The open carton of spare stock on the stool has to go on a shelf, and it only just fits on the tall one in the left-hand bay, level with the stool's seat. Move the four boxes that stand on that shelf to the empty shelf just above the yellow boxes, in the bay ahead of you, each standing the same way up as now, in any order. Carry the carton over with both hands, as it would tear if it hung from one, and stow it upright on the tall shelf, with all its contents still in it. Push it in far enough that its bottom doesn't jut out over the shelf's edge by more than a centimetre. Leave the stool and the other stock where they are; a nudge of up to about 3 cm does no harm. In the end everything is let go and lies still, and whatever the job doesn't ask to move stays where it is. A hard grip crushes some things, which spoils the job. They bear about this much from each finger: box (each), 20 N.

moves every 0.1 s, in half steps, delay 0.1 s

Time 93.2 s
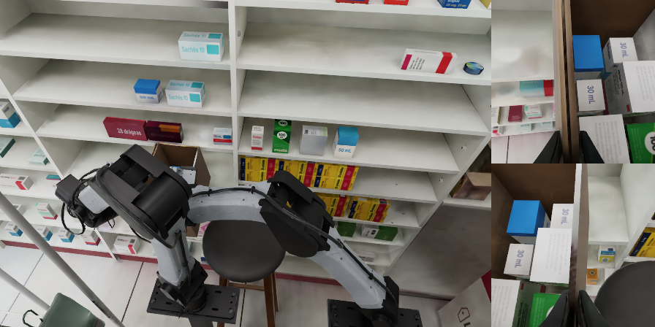C547 R460676386502557582600504495008 L427678390523558578597490479013

L497476514512504503500
R500498504 L497476514512504503500
L497476514512504503500
L497476514512504503500
L497476514512504503500
L497476514512504503500
L497476514512504503500
R502508502498500502500 L499484512510504503500
R504518500496498502500 L501492510508504503500
R504528498494498502500 L501500508506502504500
R504538496492496503500 L502506506504502504500
R506544494490496501500 L504514504
R507548491488494501500 L506522502500500502500
R509552487486494499500 L510528499
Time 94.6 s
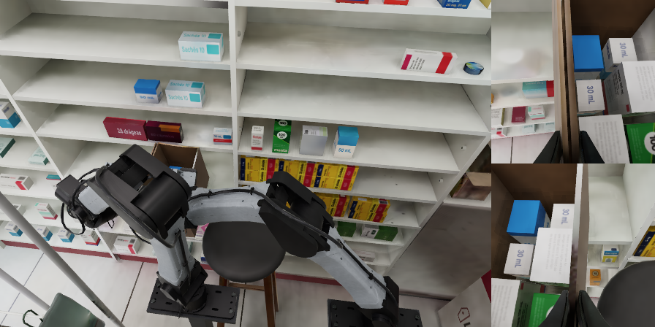C547 R459677386500556583600506495008 L426678390522557579597492478013

R513554487484494497500 L512534497496498498500
R513548485482494497500 L514532497494498498500
R513548485478494498500 L512532497490498499500
R511550485476492498500 L512532495488498499500
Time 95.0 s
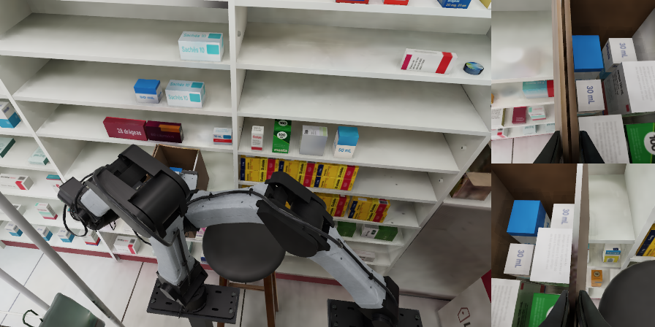C547 R459679386500555583600507495008 L427680390522557579597493479013

R511542491466492500500 L512526501478498502500
R514536495456492501500 L513520507470498502500
R512532493460492501500 L510516505472498502500
R507526491466494502500 L508510503480498501500
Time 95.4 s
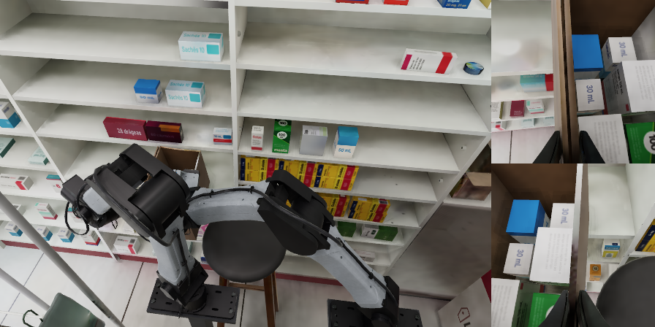C547 R460681387500560580600506496008 L427682390522562576598491480013

R507528491472496504500 L506508506486500505500
R505526490476496504500 L506508504490500503500
R501526484478494504500 L502508494492498503500
R501526482478494504500 L501510492492498503500
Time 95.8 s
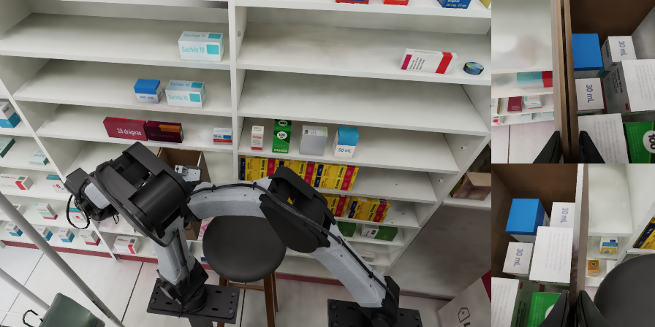C547 R461681388500563578600506496008 L428682392522565573597490479013

R501524482480494503500 L502508494492498503500
R501522484482496503500 L502506496494498502500
R501522484482496503500 L502506494
R501520484484496503500 L500506494
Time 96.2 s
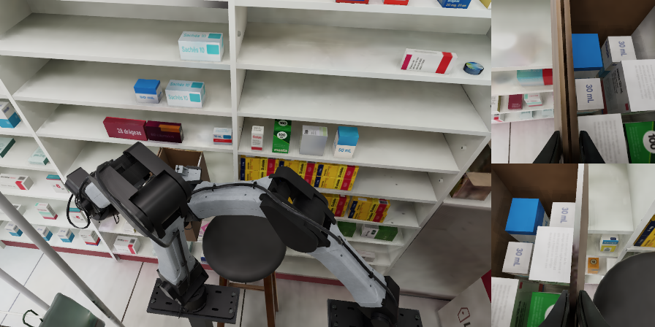C547 R461681388499564577600506496008 L428682392521566572597491480013

R499520484484496503500 L500508494
R499520484484496503500 L500508494
R499520482486496501500 L500508494
R499520482486496501500 L500508494
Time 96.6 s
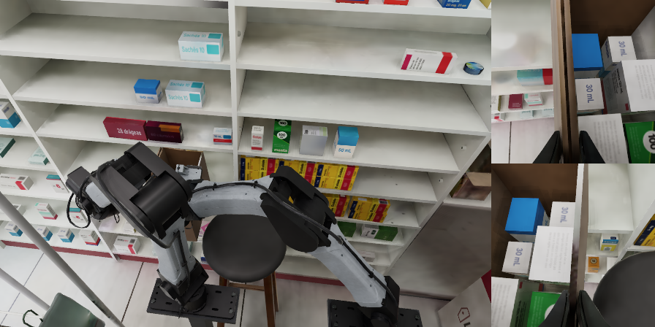C547 R461681388499565576600506496008 L429682392521566572598491480013

R502516502482496501500 L501502512494498500500
R503510520480496503500 L504498530490498501500
R507506538476496504500 L506494550488498501500
R506506550476496504500 L506492560486498501500
R504506552478494502500 L505494564488498499500
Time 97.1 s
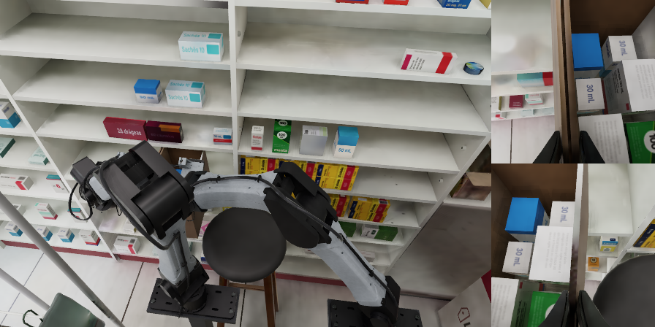C547 R463679394499569572600507495008 L430679398520570568598491480013

R500510554482494501500 L501498564490498499500
R498514556486494501500 L499502566494498498500
R496514558488494501500 L497504566
R496516558490494501500 L497506568498496498500
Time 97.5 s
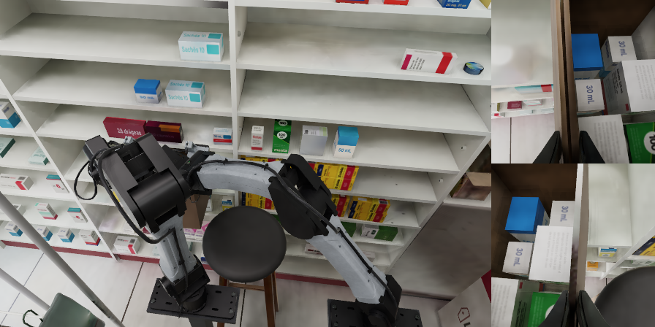C547 R465677404498573568600507495008 L432678407520574564598490481013

R496516560490494501500 L497506570
R493516541492496501500 L496508550
R493516537492496501500 L493508547500498500500
R490516533494496502500 L495508544
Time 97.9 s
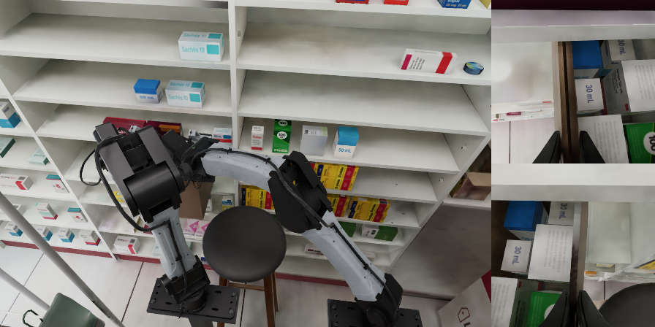C547 R466677411499575566600506495008 L433677414520575563598490481014

R491516537494496504500 L495508546
R490516527496496504500 L493508537
R490516523496496502500 L490510533
R487516521496496502500 L492510531
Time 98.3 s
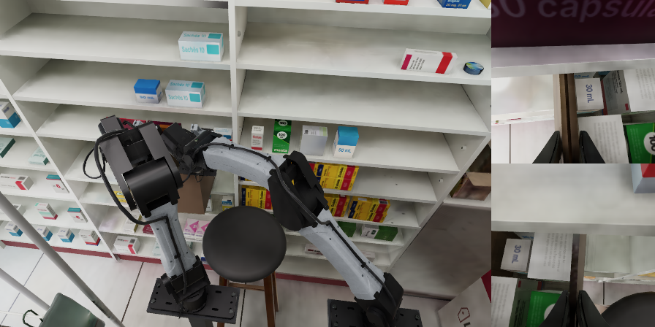C547 R467677416499576565600506495008 L434677419520575563598490481013

R486516523496496504500 L492510533
R488516523496496504500 L492508531500498500500
R490516523496496504500 L492508531
R490516523496496504500 L490510531
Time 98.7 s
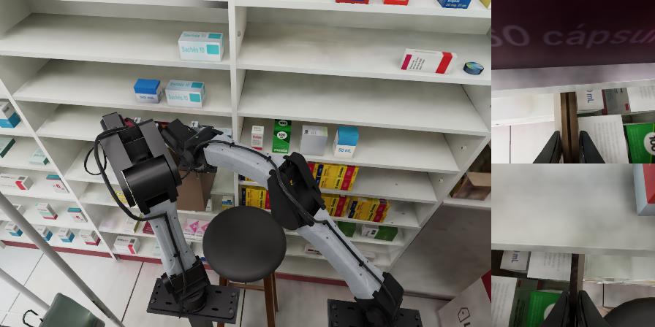C547 R467677419498576565600506495008 L434677423520576562598490481013

R487516517496496504500 L490510527
R485516511498496504500 L491510521
R484516505498496504500 L491510515
R484518505 L489510513
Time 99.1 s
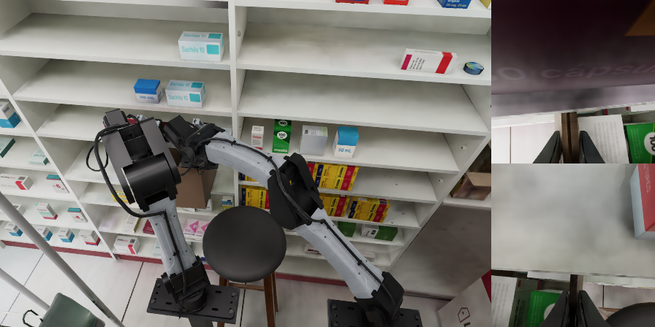C547 R468677421498577564600506495008 L435677424519576562598490481013

R484518505 L489510513
R484518503498496504500 L491512513
R484516503 L491510513
R486516501 L491510511
R486518501 L491510511
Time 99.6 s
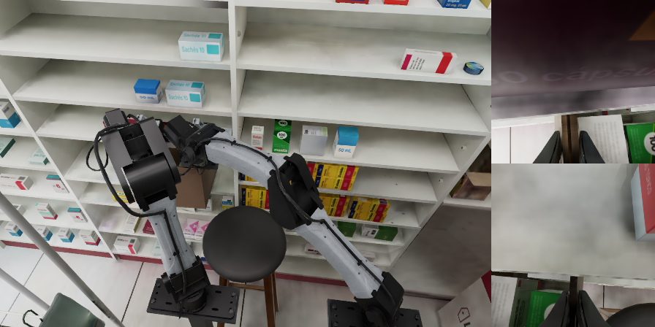C547 R467677421498577564600506495008 L435677425520576562598490481013

R486518501 L491510511
R486518501 L491510511
R486518501496496502527 L491510511502498500522
R486518501496496502527 L491510511502498500522
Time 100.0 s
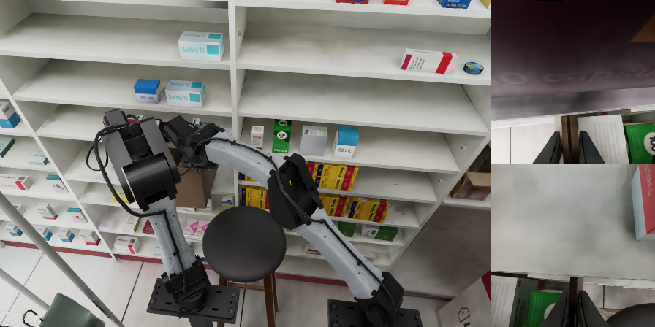C547 R467677421498577563600506496013 L435677425519575563598491481017

R486512505500500504516 L494512504500496498514
R487504509507506508500 L499520492494496494500
R487494509509506507500 L503520486489496493500
R487494509509506507500 L503518486491496493500
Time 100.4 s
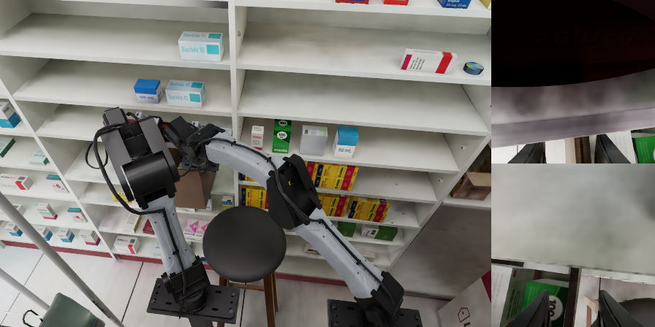C547 R467679420496580560600505500033 L433676428518573565598494480035

R492476497506506506500 L502492474492496495500
R495456486506506504500 L499468464494496494500
R498428470504506504500 L498438450494498496500
R499406456504504502500 L500408446
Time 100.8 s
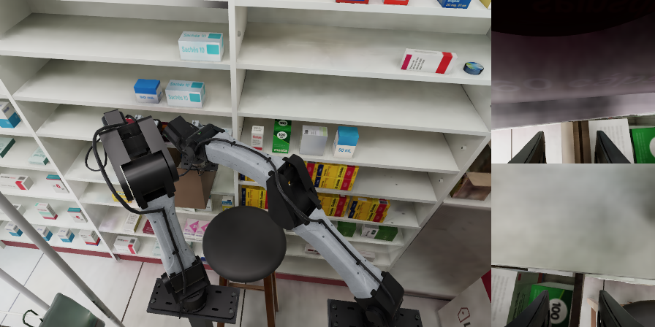C547 R466679420496579561600506498033 L433677425520576562598490482035

R524404446504504500500 L509406435502500506508
R552408444504506498500 L523426424503500508508
R570412449506508498500 L530456418498500506505
R572408465512510503500 L536484411494498506512
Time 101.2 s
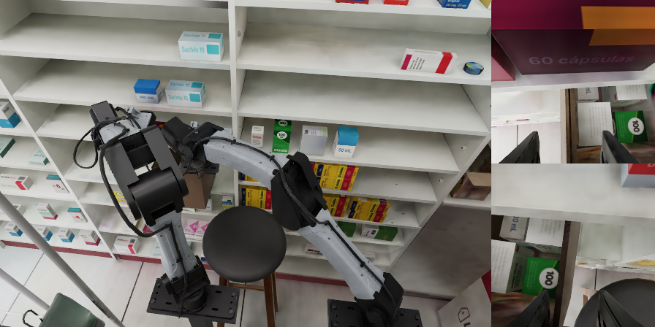C547 R470673412500581558600502498033 L433664417516574565598493483042

R576418470514510503500 L533496409494498506511
R582432470512510503500 L533498407495496510506
R561442480512508505500 L519496430497496510500
R561442482512508505500 L520510444499498510514
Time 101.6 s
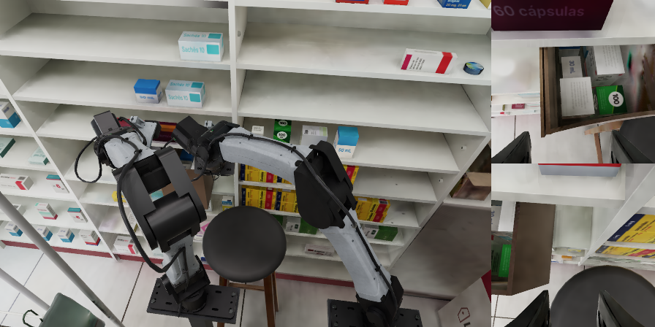C547 R481667405503581559600499496033 L439662404515575565599494484054

R569442483512508505500 L522528450499498510514
R588444473510510501500 L528542448499496510508
R571444483510508503500 L517524463503496512500
R569444481512508503500 L511522487509496511510
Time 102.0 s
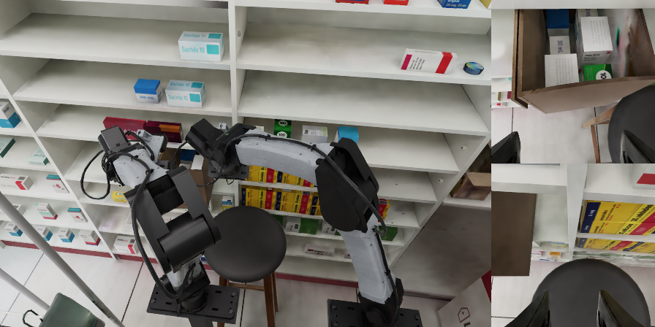C547 R491665400506580559600498494033 L444667396513576564599495485068

R572450477510506501500 L510532503511498509510
R590458465508506497500 L515546507511498507505
R572456477510506499500 L511532507508498505500
R572456477510506501500 L503526514513496507505
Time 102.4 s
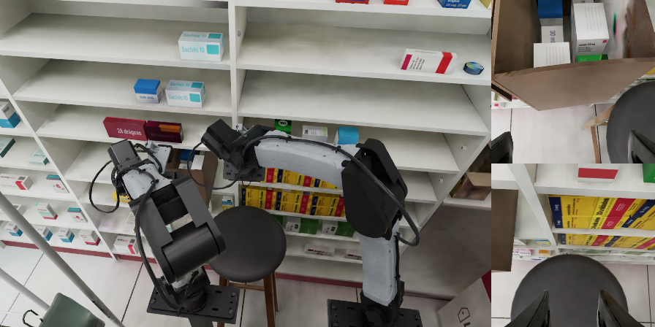C547 R503661395508580560600497491033 L447675394513574566599496485077

R576464472508504501500 L499528518515496507505
R592470463 L505544518514496505500
R572468473 L503534516510498505500
R568468473504500502500 L499528520512498505500
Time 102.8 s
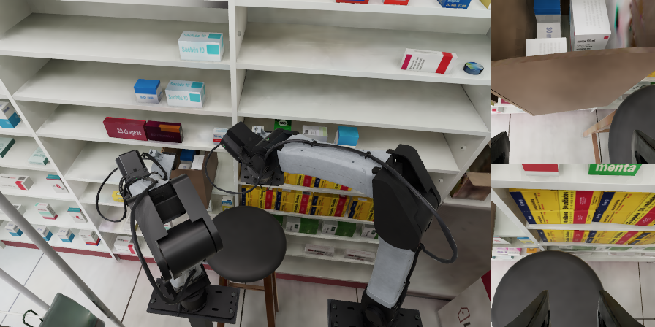C547 R515659391510579560599497488033 L449682395513572569599496486082

R570476469 L496522524517498507500
R585486458498498500500 L497534520516498505500
R568484465 L501526516512498505500
R563484463 L499504516512500505500
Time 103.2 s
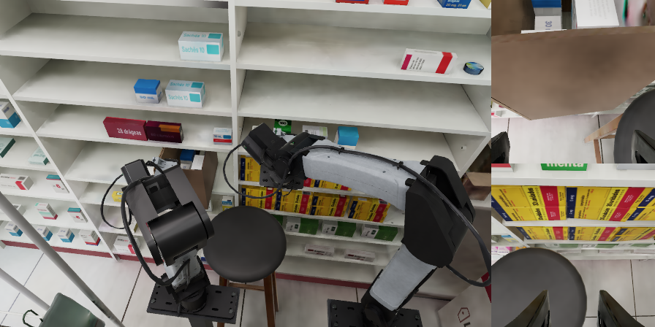C547 R524657387510579560599497487033 L448687397512569571599497487082

R569490459498496500500 L497488516512500505500
R585496450 L499488510508500505500
R565490461498496502500 L502496504
R565492459496494500500 L504498502
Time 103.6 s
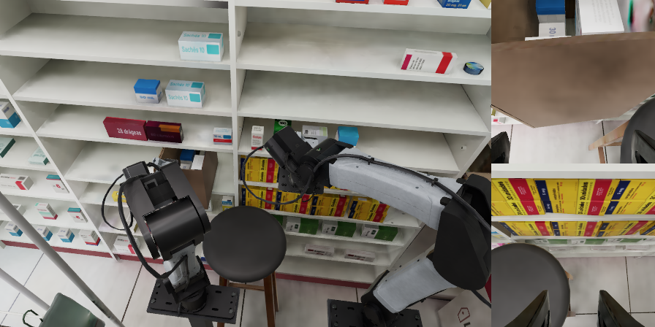C547 R535656382510580560599498486033 L447687398510566574599499487082

R565496457494494500500 L504500500
R571502453494494498500 L504500500
R563500455494494498500
R542502465494494498500
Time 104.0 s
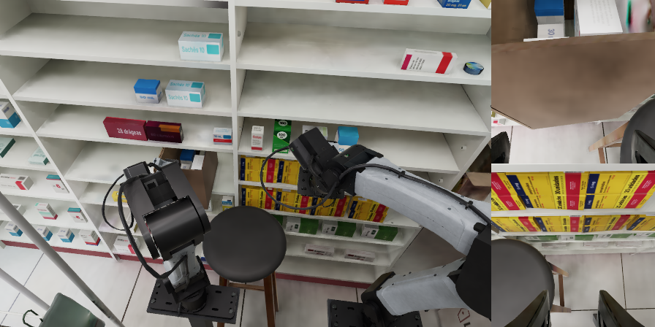C547 R545655378509580559599499486033 L448687399510566574599499487082

R534506469494494498500
R530508470494494498500
R532506470496494498500
R528502472
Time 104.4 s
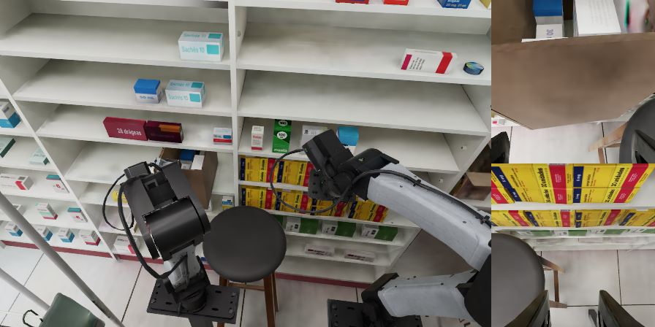C547 R550655375509581557599498487033 L448687399510566574599500486082

R524502474
R524504476
R524504476
R524504476
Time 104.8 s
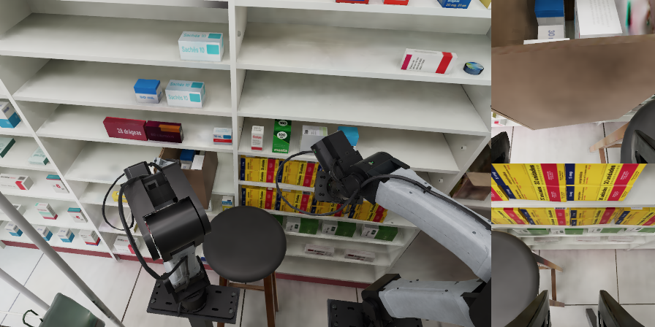C547 R553655374509582557599498487033 L448687399510566575599500487082

R516504479
R511504481
R507504483
R507504485
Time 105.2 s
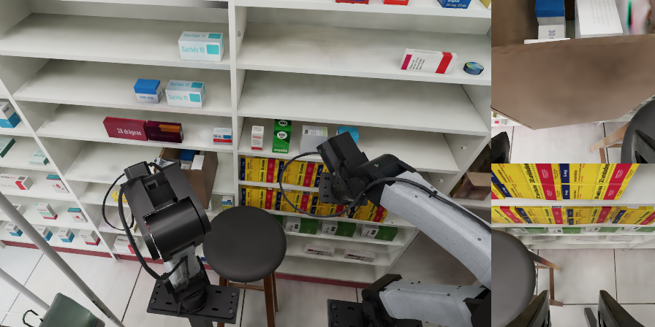C547 R554655373509582557599498488033 L448687399510566575599500487082

R507504485
R507504485
R507502487
R503502492
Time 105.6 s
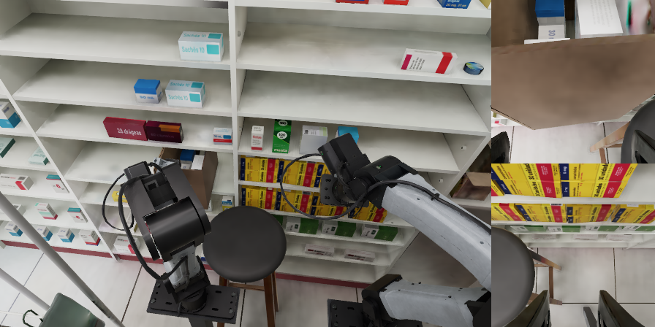C547 R555655371508582557599498489033 L448687399510566575599500487082

R502502496
hold
hold
hold
